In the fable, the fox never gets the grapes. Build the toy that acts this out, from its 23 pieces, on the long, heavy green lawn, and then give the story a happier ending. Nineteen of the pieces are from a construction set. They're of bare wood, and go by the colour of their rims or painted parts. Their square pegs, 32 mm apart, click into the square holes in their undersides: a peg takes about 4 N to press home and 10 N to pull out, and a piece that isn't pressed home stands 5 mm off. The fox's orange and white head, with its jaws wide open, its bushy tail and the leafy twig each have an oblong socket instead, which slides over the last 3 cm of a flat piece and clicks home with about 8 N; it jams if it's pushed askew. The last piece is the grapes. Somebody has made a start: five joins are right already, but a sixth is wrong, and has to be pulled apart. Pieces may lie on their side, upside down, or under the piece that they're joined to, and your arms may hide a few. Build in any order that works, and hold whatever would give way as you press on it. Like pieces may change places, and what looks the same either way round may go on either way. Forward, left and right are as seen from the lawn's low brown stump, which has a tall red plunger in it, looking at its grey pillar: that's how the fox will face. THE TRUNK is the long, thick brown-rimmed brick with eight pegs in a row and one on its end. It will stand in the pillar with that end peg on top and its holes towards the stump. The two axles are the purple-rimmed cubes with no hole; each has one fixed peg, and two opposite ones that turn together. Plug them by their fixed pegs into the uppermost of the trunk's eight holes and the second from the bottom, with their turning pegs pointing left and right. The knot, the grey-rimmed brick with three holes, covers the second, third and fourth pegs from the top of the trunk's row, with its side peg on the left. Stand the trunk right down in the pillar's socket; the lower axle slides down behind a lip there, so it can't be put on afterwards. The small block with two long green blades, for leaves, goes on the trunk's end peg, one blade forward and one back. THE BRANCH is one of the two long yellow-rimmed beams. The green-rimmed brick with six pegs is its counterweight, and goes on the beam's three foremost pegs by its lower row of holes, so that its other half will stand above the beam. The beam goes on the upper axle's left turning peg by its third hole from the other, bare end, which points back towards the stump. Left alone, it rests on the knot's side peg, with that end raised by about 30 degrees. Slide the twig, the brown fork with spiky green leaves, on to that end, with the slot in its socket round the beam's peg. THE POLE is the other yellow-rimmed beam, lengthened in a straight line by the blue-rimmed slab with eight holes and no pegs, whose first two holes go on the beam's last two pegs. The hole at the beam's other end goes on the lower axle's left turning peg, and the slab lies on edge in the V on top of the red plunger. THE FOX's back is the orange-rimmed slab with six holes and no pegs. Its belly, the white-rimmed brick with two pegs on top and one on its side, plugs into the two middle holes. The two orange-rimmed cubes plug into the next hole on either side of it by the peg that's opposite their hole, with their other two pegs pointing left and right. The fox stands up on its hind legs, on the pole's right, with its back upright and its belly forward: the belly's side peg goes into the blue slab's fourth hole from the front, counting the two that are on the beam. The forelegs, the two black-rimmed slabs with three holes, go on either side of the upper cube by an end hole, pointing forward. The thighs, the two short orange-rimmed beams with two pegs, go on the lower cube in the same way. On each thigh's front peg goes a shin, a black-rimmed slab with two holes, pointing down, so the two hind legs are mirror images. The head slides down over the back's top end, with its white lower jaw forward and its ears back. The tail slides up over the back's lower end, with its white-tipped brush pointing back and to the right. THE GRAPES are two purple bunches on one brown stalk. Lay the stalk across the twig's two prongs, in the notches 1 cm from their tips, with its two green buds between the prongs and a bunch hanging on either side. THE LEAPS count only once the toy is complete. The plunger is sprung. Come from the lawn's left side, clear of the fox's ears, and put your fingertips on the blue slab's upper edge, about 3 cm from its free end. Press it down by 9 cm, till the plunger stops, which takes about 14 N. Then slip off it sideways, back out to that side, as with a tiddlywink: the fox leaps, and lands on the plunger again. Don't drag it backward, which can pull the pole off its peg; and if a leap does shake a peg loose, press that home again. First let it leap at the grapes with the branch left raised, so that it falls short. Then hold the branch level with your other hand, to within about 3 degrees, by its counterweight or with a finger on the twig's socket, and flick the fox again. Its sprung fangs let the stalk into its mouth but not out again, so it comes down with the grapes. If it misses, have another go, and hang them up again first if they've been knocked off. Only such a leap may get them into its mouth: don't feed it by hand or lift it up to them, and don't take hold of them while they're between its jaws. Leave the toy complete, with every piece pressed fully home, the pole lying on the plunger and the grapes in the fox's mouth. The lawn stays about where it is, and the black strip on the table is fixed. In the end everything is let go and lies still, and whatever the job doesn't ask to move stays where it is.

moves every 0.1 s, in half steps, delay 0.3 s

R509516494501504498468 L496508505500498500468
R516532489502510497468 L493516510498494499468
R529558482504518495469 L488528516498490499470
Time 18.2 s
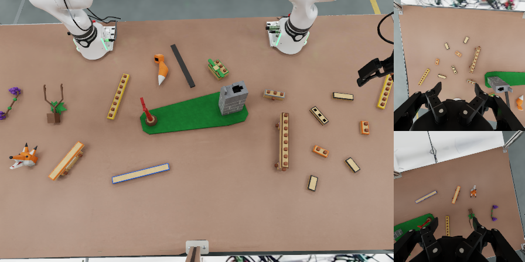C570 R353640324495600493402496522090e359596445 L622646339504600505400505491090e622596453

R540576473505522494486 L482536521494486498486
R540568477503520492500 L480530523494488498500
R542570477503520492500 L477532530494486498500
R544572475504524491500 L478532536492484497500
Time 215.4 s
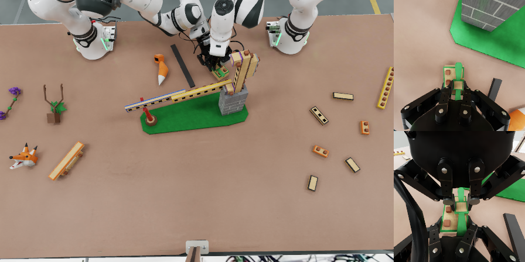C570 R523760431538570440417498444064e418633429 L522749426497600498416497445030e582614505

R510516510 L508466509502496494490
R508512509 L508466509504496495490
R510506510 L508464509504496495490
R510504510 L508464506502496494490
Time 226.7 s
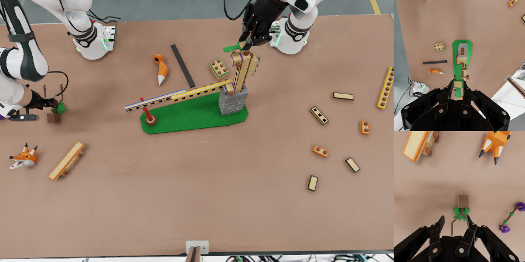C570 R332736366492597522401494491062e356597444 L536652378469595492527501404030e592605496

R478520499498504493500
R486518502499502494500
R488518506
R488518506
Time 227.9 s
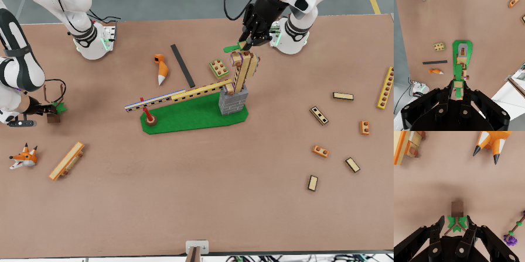C570 R327746364497598521400498494062e352600435 L536652378469595493527502404030e592605496

R492498507
R492498507
R492498507
R492498507
R492498507
R495498506
R498498506
R501498506
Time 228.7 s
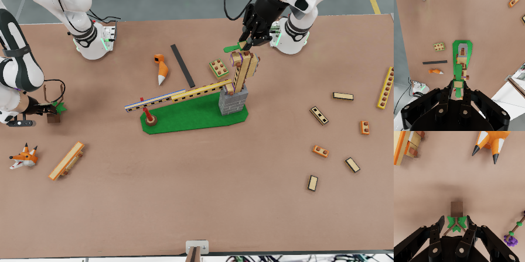C570 R326746364498598520400499494062e352600435 L536652378469595493527501404030e592605496

R502498504
R504498505
R502498504
R502498504
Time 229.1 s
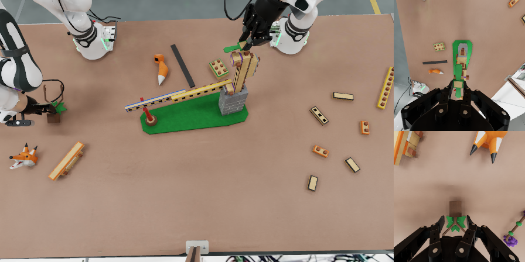C570 R326746364499598520400500495062e352600435 L536652378469595493527501404030e592605496

R502498504
R502498504
R502498504
R502496504
R503496502
R502496501
R502496501
R502496501 L506502499
R502496501 L510506497497500500490
R502496501 L515508496
R502496501 L514508495
R502496501 L514508495
R502496501 L514508495493502500490
L512508494493504500490
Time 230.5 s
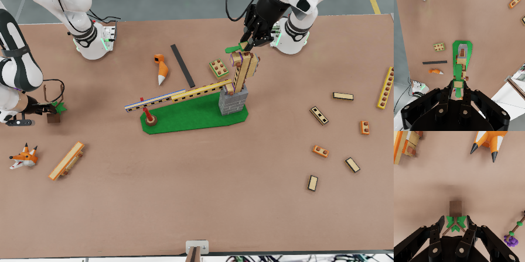C570 R326746364499598520400500495062e352600435 L538652378469595493528502404030e592605496

L508506496493504500490
L502504497494504501490
L500502497496504499490
hold
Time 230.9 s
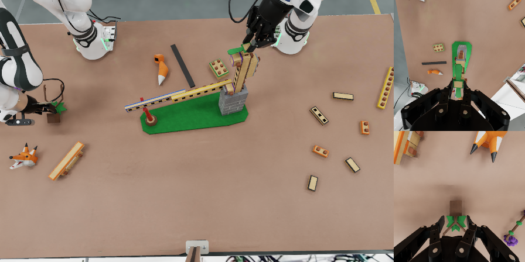C570 R326746365499598520400500495062e352600436 L540653377469595492529502404030e592605497

hold
L497504498494504501490
L497506498494504501490
L498506499
L497506500
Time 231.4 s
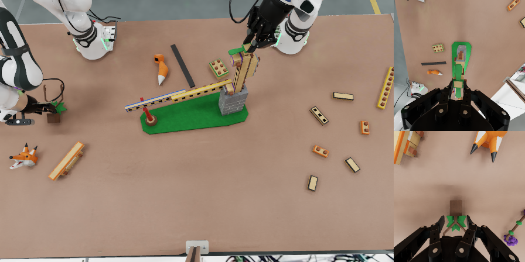C570 R326746365499598520400500495062e352600436 L540654377469595492528501404030e591605497

L497504500
hold
hold
hold
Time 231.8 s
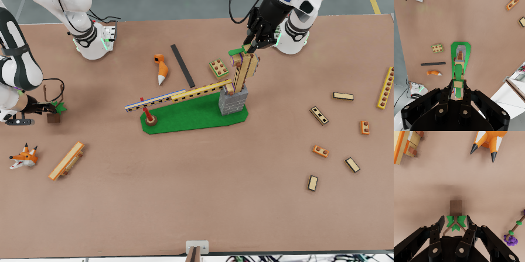C570 R326746365499598520400500495062e352600436 L540654377469595491528500404030e591605498

hold
hold
hold
hold
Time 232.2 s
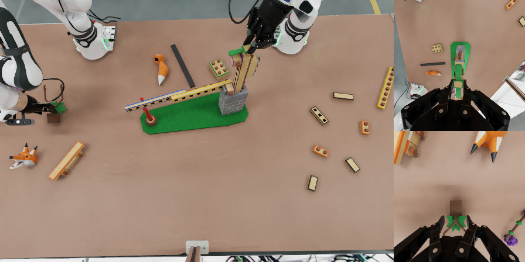C570 R326746365499598520400500495062e352600436 L540654377469595490527499404030e591605498

hold
L496502499
L494502501
L494502501
L494502501
L496500499
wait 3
L497502500
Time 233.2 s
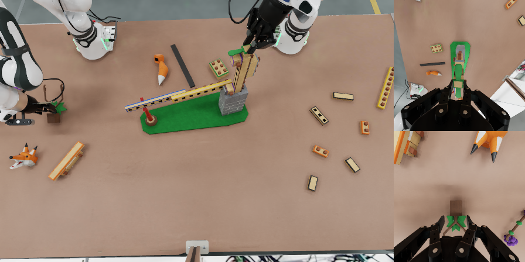C570 R326746365499598520400500495062e352600436 L540655377469594490527499404030e591605499

L497504500
L498504499
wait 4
L497504500
L497506500
L497506500
L499506502
L499504502
hold
hold
hold
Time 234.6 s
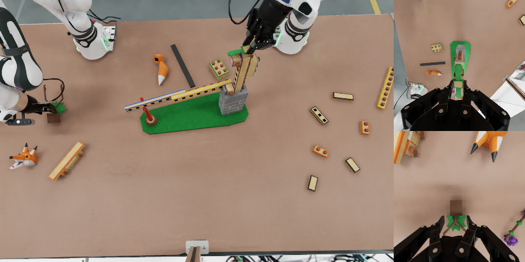C570 R326746365499598520400500495062e352600436 L540655377468594490527499404030e591605499

L500504500
L499506502501500498490
L500504500
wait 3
L501504498
L501506498
L501504498
L501504498
hold
hold
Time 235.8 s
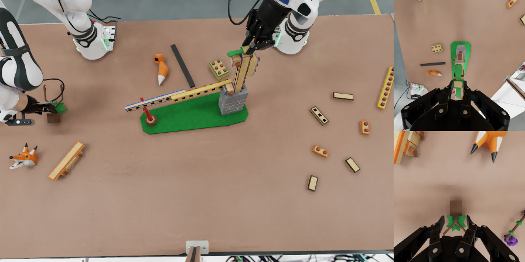C570 R326746365499598520400500495062e352600436 L540656377469594491527499404030e591606499

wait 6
L501506498499500494490
L501512498499500492490
L504516501498502493490
L508520503496502495490
L508524506497504498490
L511528508500504500490
L510530510506502499490
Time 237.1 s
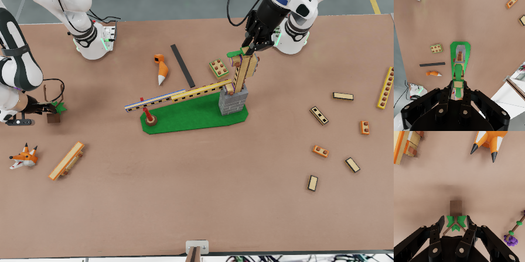C570 R326746365499598520400500495062e352600436 L539657377469595490527499404030e591606499

L513536510511502498490
L512536511511502496490
L512536511513500492490
L512536511510500490490
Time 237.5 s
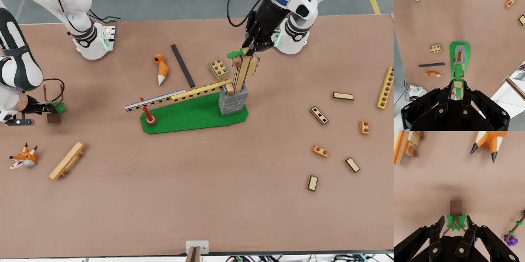C570 R326746365499598520400500495062e352600436 L540658377470595489527498404030e590606499

L512536511507498488490
L512536511504498491490
L512536511503496492490
L513536512504496495490
L513536512504496498490
L513536512508498499490
L513536510511500498490
L512536511510500497490
L512536511508500493490
L505520506505500496490
L502504501503500500490
L502504501
L502504501
L502504501
L502504501
L502504501
L502504501
L502504501
L502504501
L502504501
L502504501
L502504501
L502504501
L502504501
L502504501503500500515
L502504501503500500515
L502504501503500500515
L500502500500500500508
L498494499
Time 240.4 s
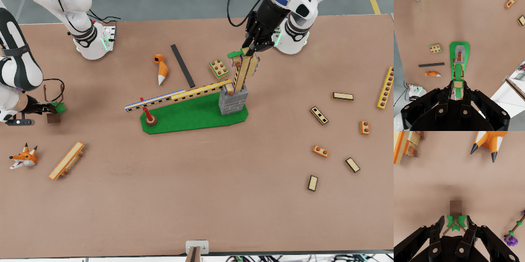C570 R326746365499598520400500495062e352600436 L540658377470595489527498404034e590606499

L497490500
L497490500
L497490500
L497490500
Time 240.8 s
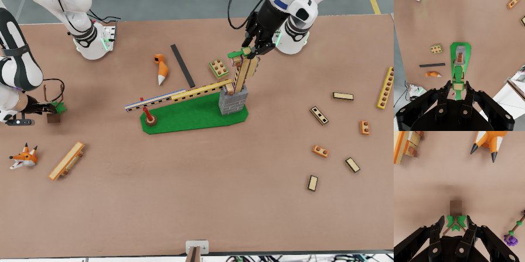C570 R326746365499598520400500495062e352600436 L540660377469595491527499404045e591606499

L497490500
L497490500
L498490499
L501490498
L503492500
L506492499
L506492499
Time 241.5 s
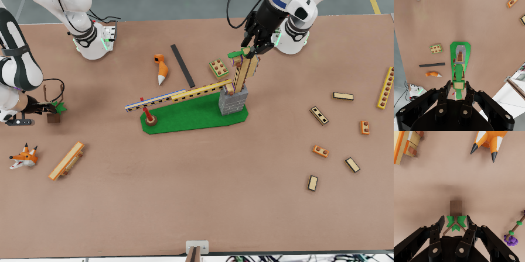C570 R326746365499598520400500495062e352600436 L539659377469595490526499404045e591606499

L506492499
L504492501
L504492501
L504494501
L503494500
L503494500
L503494500
L503494500
L503494500
L503494500
L504496501
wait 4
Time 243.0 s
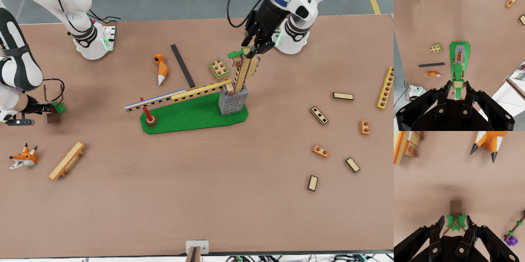C570 R326746365499598520400500495062e352600436 L540658377469595489526498404045e591606499

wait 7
L505484506
L511464508
L511434516500504500500
L506410525500508500500
L492386541500516497540
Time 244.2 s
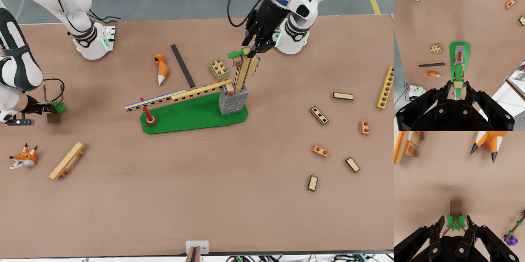C570 R326746365499598520400500495062e352600436 L540658377470595489527498404045e591606500

L482374554498524496540
L471394566496532492540
L466420572497540490531
L471452556498536493519
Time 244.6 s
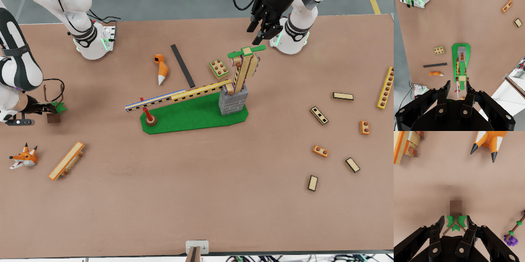C570 R326746365499598520400500495062e352600436 L542645382470595491523498403053e592606501

L475502546498536493506
L481542538498536493500
L483570540499538492500
L488566529498528493500
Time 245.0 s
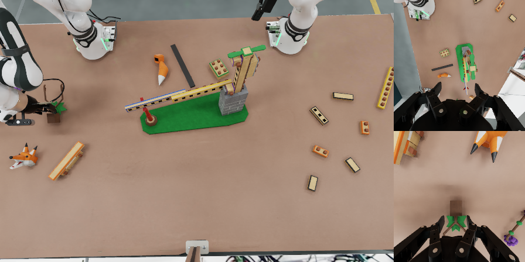C570 R326746365499598520400500495062e352600436 L538633393474596493509495401090e595606502

L488574529496528492500
L488578526493530492500
L484590528492536491500
L487574518492528494500
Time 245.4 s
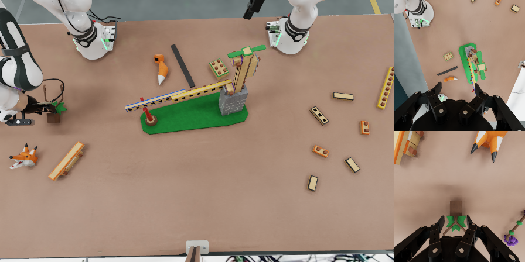C570 R326746365499598520400500495062e352600436 L536639400477597498494497400090e597606505

L487576520490530493500
L488580523490534493500
L484588528490538493500
L484596531492540491500
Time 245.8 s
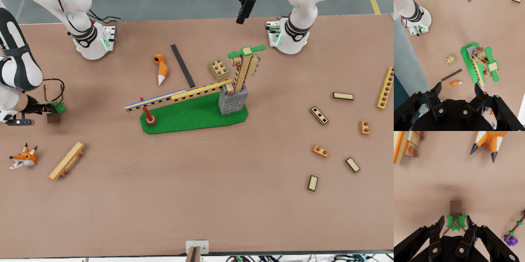C570 R326746365499598520400500495062e352600436 L534649406481598501482497402090e597608509

L484598531492542491500
L486594529490540493500
L488596523490538493500
L490598520491534496500
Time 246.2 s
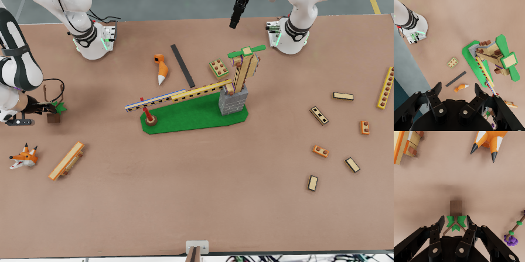C570 R326746365499598520400500495062e352600436 L532661412486599502466497406090e598610513

L490602517492532497500
L490578510494524498500e512504511
L488578509494522501500e508504509
L486582509496522502500
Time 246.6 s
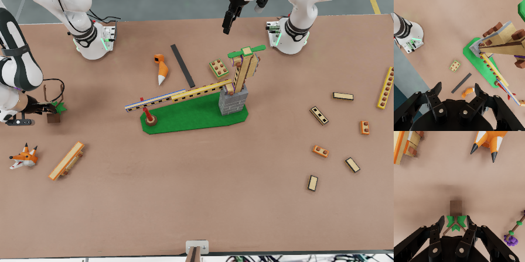C570 R326746365499598520400500495062e352600436 L530674417491600502451498413090e600612516

L483596512496524502500
L482580511498520503500
L478582513499520504500
L476586515502522507500
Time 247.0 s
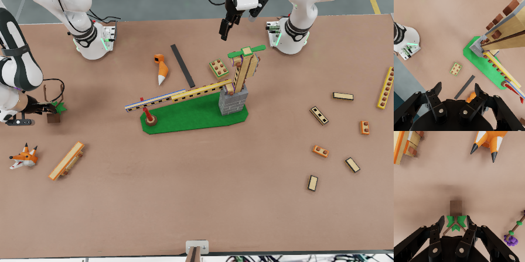C570 R326746365499598520400500495062e352600436 L531685419495600500443498418090e601612518

L472598517502522507500
L474582515504518508500
L472584517504518508500
L471588518504520508500
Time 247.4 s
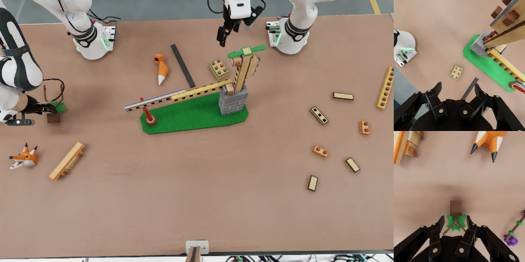C570 R326746365499598520400500495062e352600436 L531696420499600498437498422090e601613519

L469600522504522508500
L473582520507518508500
L476584519507518508500
L472586517507520508500
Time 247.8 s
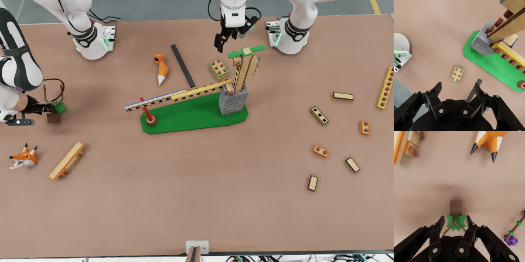C570 R326746365499598520400500495062e352600436 L530708422500600497432498427090e600613518

L472598517507520508500
L475578514507516508500
L476580515508516509500
L474584515508518509500e475472436
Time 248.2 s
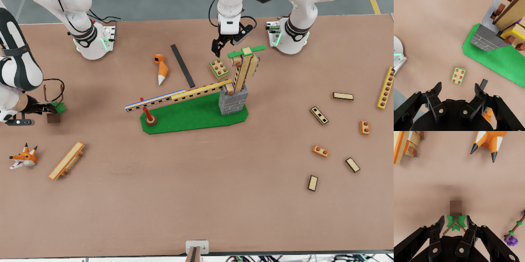C570 R326746365499598520400500495062e352600436 L529719424502600497426499432090e598612516

L472582517507516510500
L473584520508516509500
L474578521508514509500
L476570519508514509500
